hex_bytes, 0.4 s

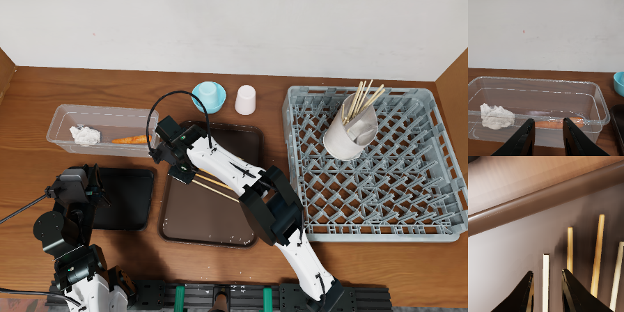R -124 820 333, -20 98 9, 40 0 91, 18. L -321 652 271, -4 9 99, 100 0 4, 19. Camera 869, 3 90 43, 100 -3 0

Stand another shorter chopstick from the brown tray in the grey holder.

7F880D7F47F68097FFCC3800800800800800800C96
